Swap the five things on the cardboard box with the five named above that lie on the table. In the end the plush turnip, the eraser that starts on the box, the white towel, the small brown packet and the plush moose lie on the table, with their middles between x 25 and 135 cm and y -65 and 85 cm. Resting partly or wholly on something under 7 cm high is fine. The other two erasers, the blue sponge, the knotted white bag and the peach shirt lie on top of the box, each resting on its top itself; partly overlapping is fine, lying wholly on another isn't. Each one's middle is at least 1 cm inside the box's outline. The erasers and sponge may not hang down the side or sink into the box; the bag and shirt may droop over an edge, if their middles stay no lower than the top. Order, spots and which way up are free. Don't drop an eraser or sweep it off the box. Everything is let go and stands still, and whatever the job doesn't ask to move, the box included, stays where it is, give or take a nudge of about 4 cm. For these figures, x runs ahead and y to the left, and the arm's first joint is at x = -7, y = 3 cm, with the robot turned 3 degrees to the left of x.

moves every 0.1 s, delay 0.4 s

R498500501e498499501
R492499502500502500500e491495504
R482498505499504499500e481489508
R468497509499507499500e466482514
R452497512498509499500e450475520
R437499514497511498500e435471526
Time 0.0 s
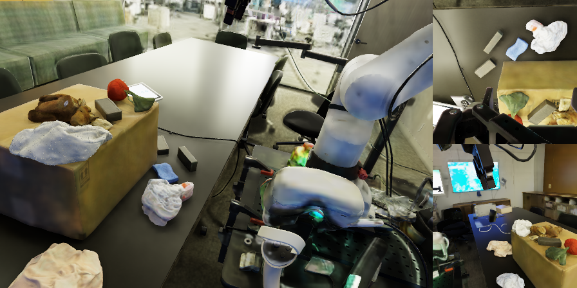C531 R509523448486598515465509407088e622463383

R424504514496513498500e420471531
R412511514495515497500e409474536
R404520513495516497500e399480539
R397530512494516497500e392489540
R394540509494516497500e389499540
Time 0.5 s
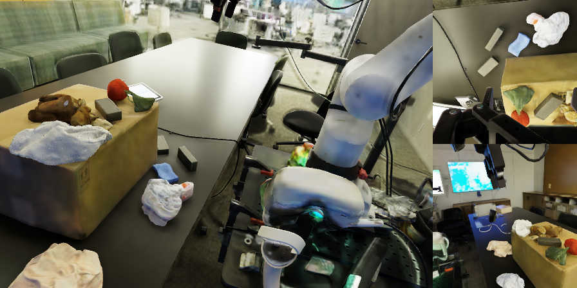C531 R495524452488598515455508411088e608458389

R393550507493517498500e388510540
R395558504493517498500e390521539
R400565501493517498500e395531536
R407569499493516498500e402539533
R415570495493515499500e411544529
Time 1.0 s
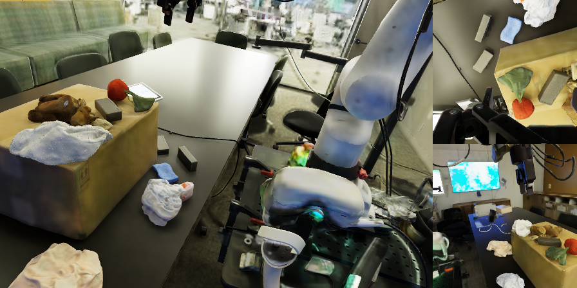C531 R466535455494599512441506420088e579455399

R424568493494514499500e421547525
R434562492494513499500e433546520
R444553492495512500500e445543516
R455541493496510501500e458536512
R466526494497508501500e471526508
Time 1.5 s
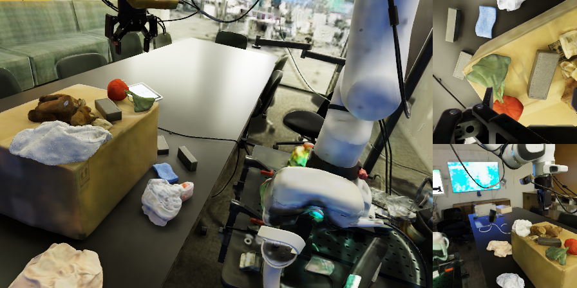C531 R437562454499600505427503431088e548464410

R477511496498505502500e483517505
R483501497498504502500
R488496498498503502500
R491495498498502502500
R492496498
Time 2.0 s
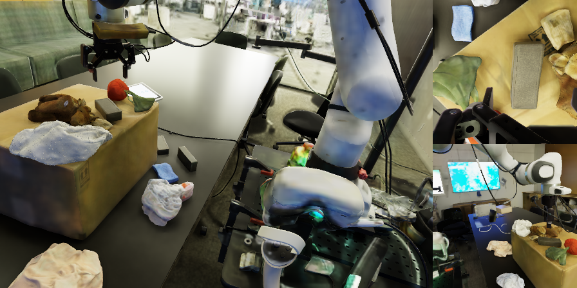C531 R425579451502600501421502439088e533475415

R494497497
R495498498
R497499499
hold
hold
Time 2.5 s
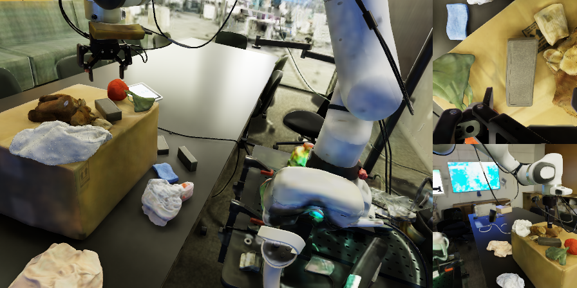C531 R422578451500600500420500440088e531477415

hold
hold
hold
hold
hold
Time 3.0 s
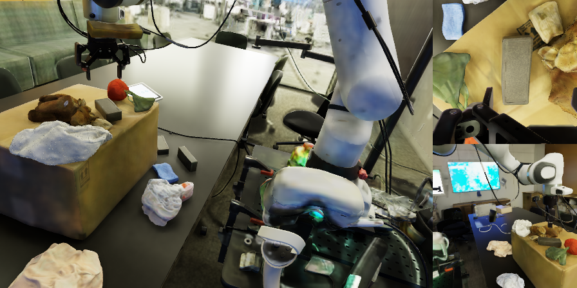C531 R421578451499600500420499440088e531477415

hold
hold
hold
R499514503501500500485
R497529507501499500485
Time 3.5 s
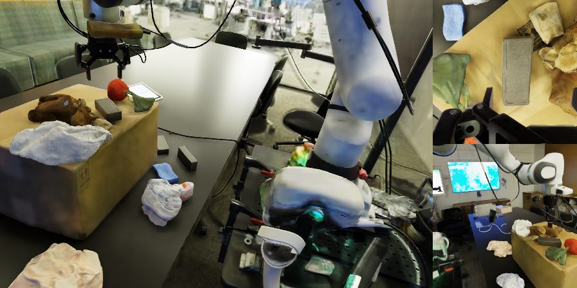C531 R422578451500600499420500440088e531478416

R496532508501499500488
R494541512
R491544514
R490543514501498502500
R490543512502497502500
R491542510502497502500
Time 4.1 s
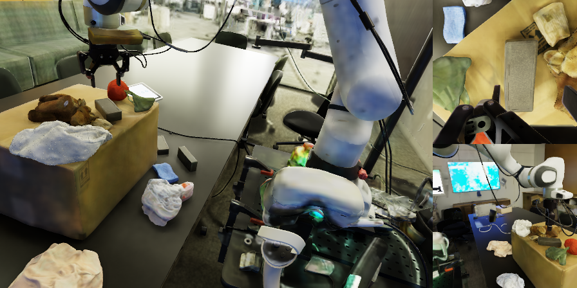C531 R423585452502600499419501441073e529480417

R491535508502497502500
R492527506502497503500
R493516506502497503500
R494508506502497503500
R494502506502497502460
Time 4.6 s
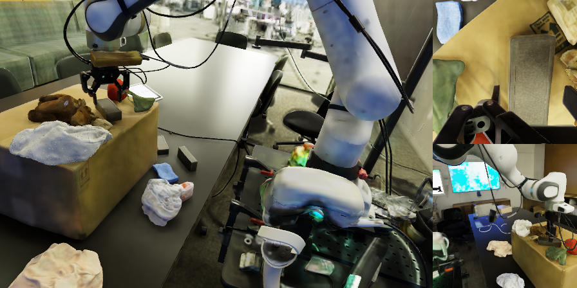C531 R422601454503600498419501442073e524486419

R494500505502497502460
R495501505502497502460
R496502504502497502460
R497503504502497502460
R498503504502498501460
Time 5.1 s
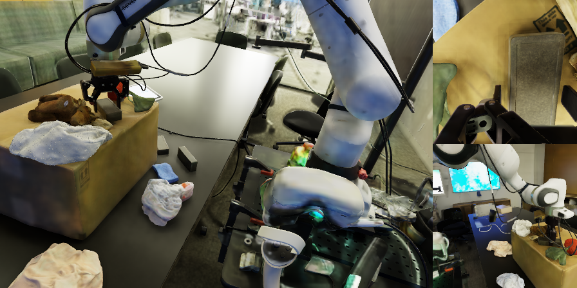C531 R421604455502600498419500442061e523489420

R500502503501499500460
R501502503501499500460
R501501502
R501501502
R502501502
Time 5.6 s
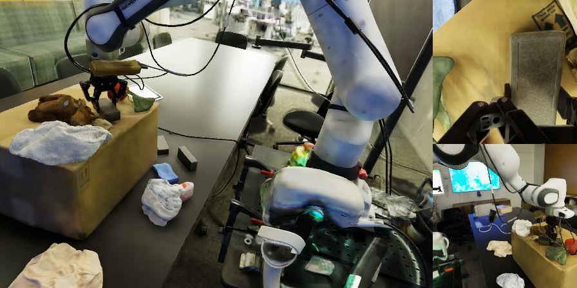C531 R420604455500600499420499440051e522489420

R502501502
R502488501
R502475501
R502453500
R502432499
R505420496
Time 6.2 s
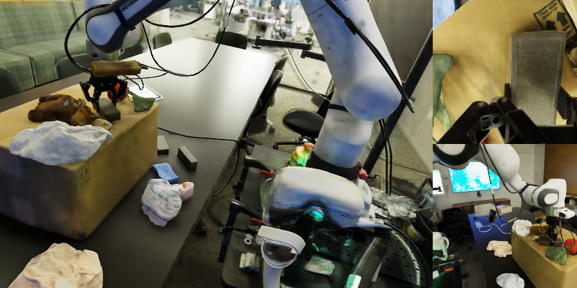C531 R419604456500600500421500439051e523488420

R507417495
R508440494
R509465494
R508485494
R508496494499500497490
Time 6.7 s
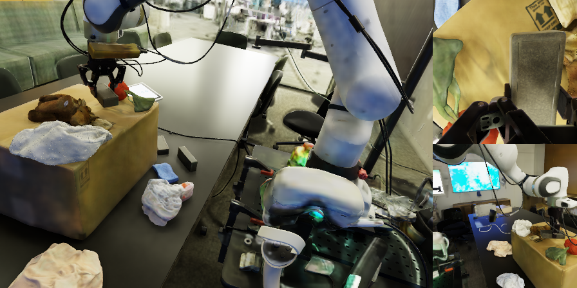C531 R418586457498600501421499439051e526484419

R507497494499500497490
R507496494
R505496495
R503495496
R501494496
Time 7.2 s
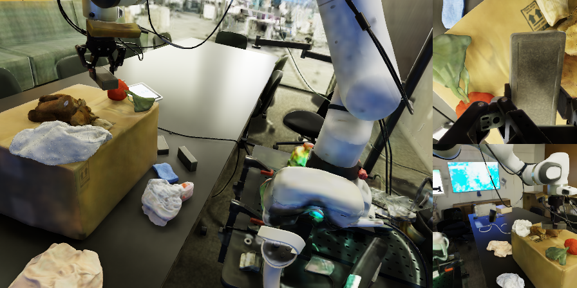C531 R419578457499600501421499439051e529480418

R500494497
R500496498
R499498499
hold
hold
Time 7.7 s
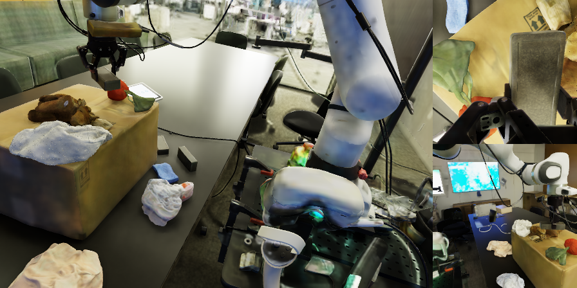C531 R420577456501600500421501439051e529480418

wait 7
R511502510
R522502521
R529502527
R536500533
R540497535
R541496534500497503490
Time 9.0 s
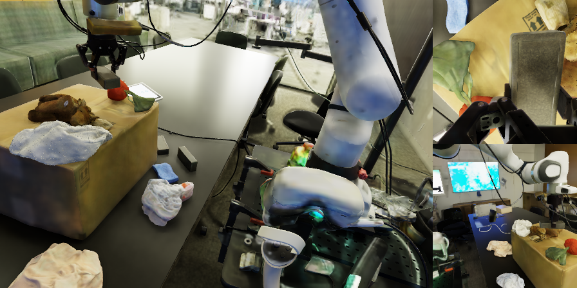C531 R422578458501600500420501440051e530479418

R533496524500497503490
R533496523500497503490
R534497523499497503490
R537497527499497503490
R531497522499497504490
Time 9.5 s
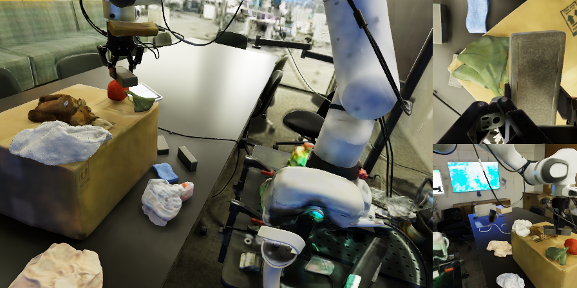C531 R434578471503600500420503440051e535476421

R532497523499498504490
R532497523499498504490
R535498526499498504490
R528498520499498504490
R530499521499498505490
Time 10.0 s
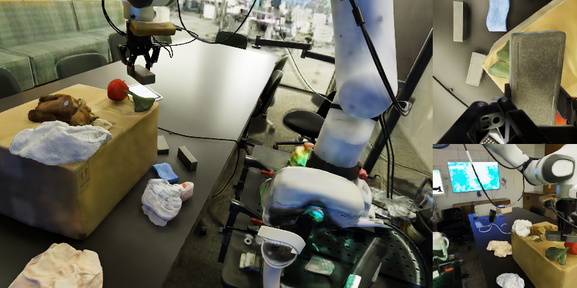C531 R445578480504600501421503439051e540472423

R531501522499498505490
R535502526498497505490
R528502520498498504490
R528506521499498504490
R527511521499498505490
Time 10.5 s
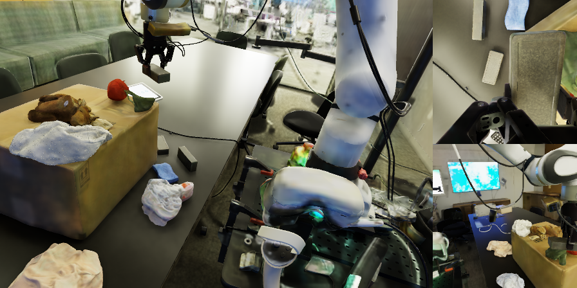C531 R455578489504600501421504439051e544470424

R530515523499498505490
R524512518499498505490
R524517519499498504490
R521523518500498504490
R522530520500498504490
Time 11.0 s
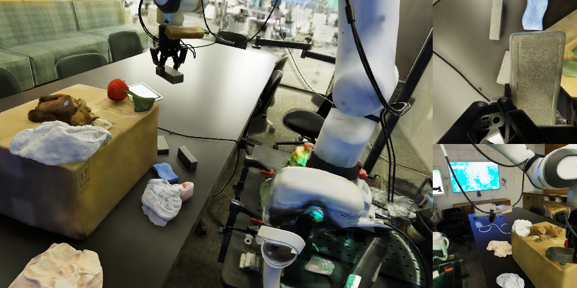C531 R466582499504600500422503438051e547469427

R517527517500498505490
R515532516499498505490
R513535516500498504490
R514540517500498504490
R510533514500499504490
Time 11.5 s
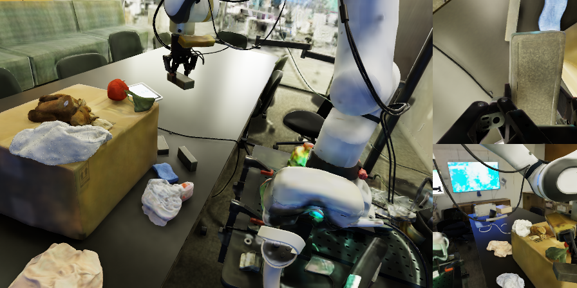C531 R475589505504600500422503437050e548470430

R510536513500499504490
R509538513500499504490
R510543514500499504490
R507535512500499504490
R508537512501499504490
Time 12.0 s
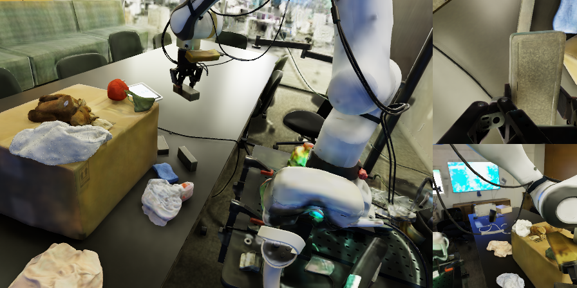C531 R480602510504600499423502437050e546475435

R507539513501498504490
R508543515501498504490
R506535513500499504490
R506537514500499504490
R505538516500499504490
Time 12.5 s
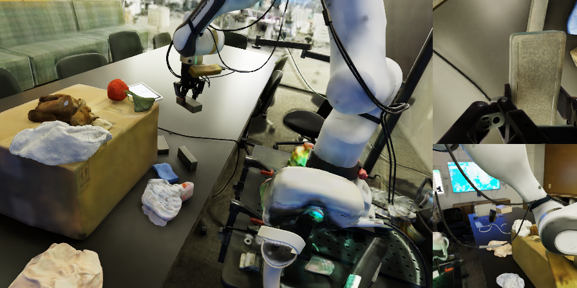C531 R485617513504600499423502436050e542481441

R505542517501499505490
R502535515501499505490
R503538515501499504490
R503539516501499504490
R503543517501499504490
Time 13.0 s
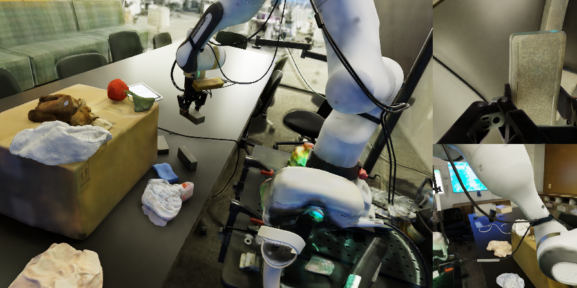C531 R489631516504600499424502435050e540489446

R501536516501499505490
R502539516500499505490
R502541516500499505490
R502543516501499504490
R501537515501499504490
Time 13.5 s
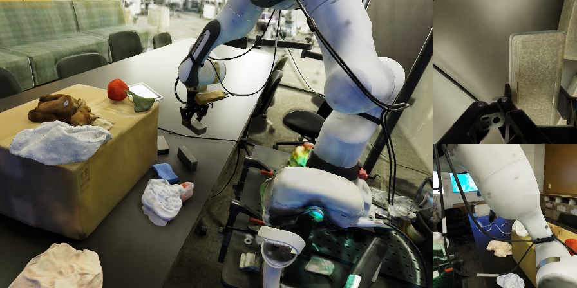C531 R492644518504600499424502435050e538497451

R499535514501499504490
R498531513501499504490
R497527512502499504490
R497524512502499504490
R497520511502500504490
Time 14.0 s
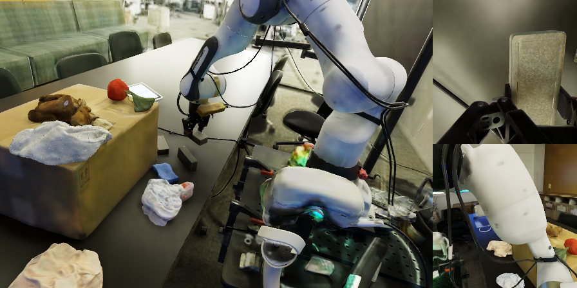C531 R495658521504600498425502434050e537508457

R497517510501500504490
R498512510501500504490
R497510509501500504490
R497510509501499504490
R497510508501499504490
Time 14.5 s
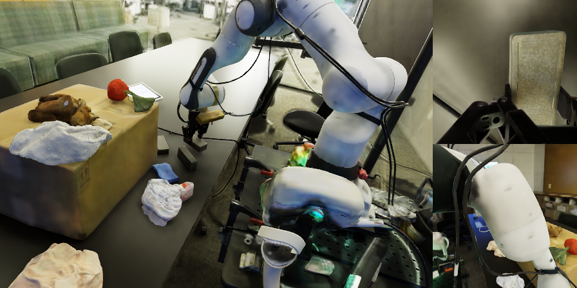C531 R495665522504600499425502434050e536514459

R498511507501499504490
R498510507502500504490
R498507507502500504490
R497504507502500504490
R497503507501500504524
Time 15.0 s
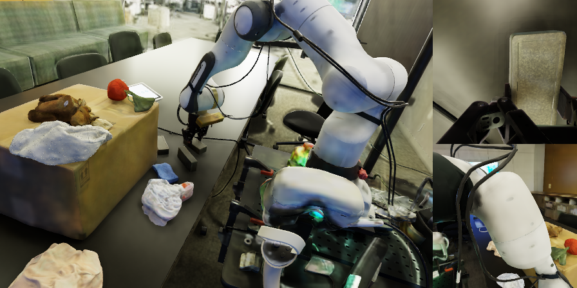C531 R496669522504600498425501434050e536517459

R498503507501500504524
R498503507501500504524
R499503506501500503517
R499502504501500502509
hold
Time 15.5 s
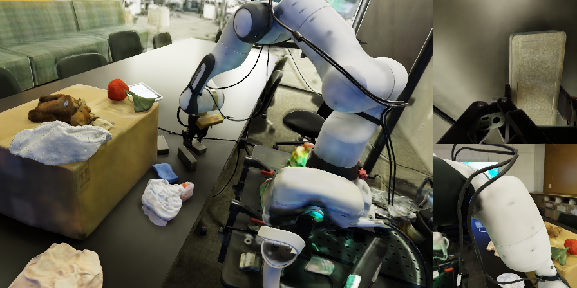C531 R495670523503600499425501434057e536519460

hold
R499499499
hold
hold
hold
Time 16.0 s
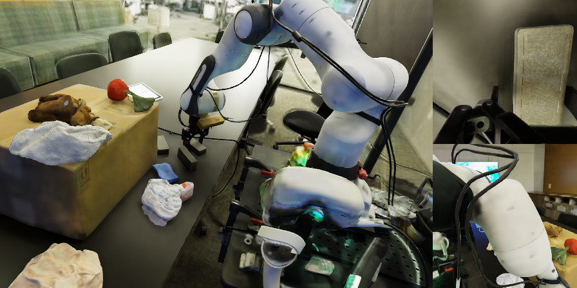C531 R495671524500600500425500434074e537519461

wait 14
R501482498500500500492
R501465498500501500492
R499453483500503500494
R498448467499505499500
R498459452499506499500
R498472443499507498500
R500483445500507498500
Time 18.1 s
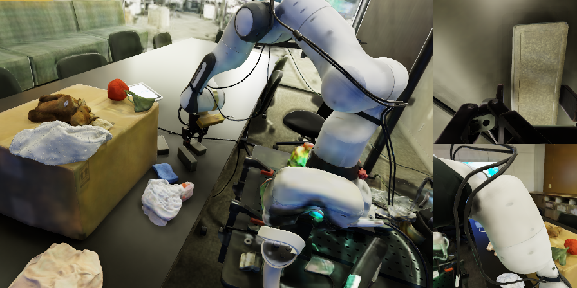C531 R494664524499600501424499435066e537514458

R501490447500507499500
R501492452500507499500
R501491458500506499500
R501491467501505499500
R500491474501505500500
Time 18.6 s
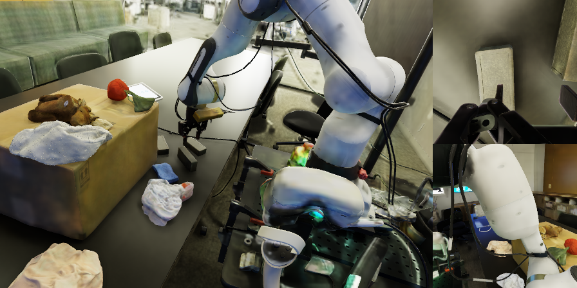C531 R491656506500600499421499439066e535502451

R500492478501504500500
R500493482500504500500
R500494484500504500500
R499494487500503500500
R498495487501503500500
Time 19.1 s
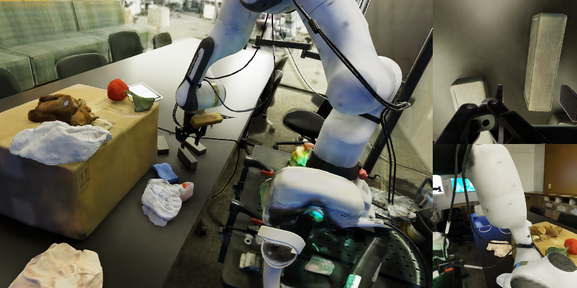C531 R491655495500600499419500442066e533497446

R497495488501503500500
R497496487501503500500
R497496489
R498496493
R499496496
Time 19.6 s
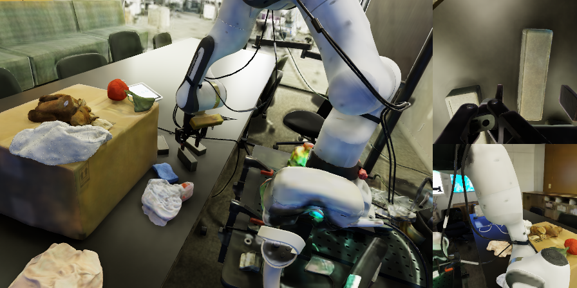C531 R491654491500600499418500443066e532495444

R499496499
R499496499
R499497499
R499498499
hold
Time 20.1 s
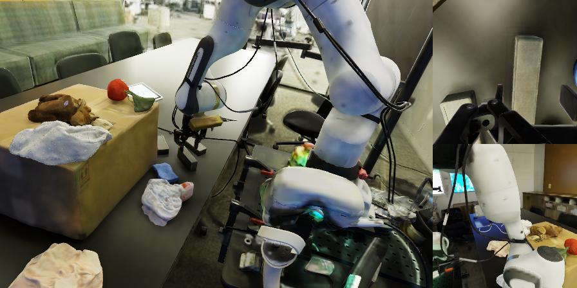C531 R490653488500600500417500444066e532494443

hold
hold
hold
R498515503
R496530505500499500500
